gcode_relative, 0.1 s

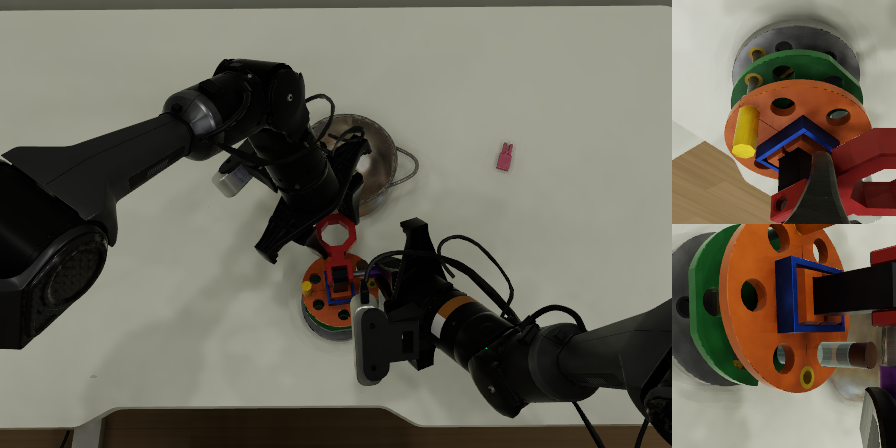R 252 -49 117, 59 48 -65, 70 10 71, 12. L 300 9 121, -24 -31 -92, 80 -60 -1, 46. Camera 6 -3 885, 37 1 -93, 3 -100 0

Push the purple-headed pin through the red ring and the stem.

T1 G91 G1 X-0.1 Y2.9 Z0.0 A0.0 B0.0 C0.0 S4.4
T2 G91 G1 X0.0 Y0.0 Z0.0 A0.0 B0.0 C0.0 S39.8
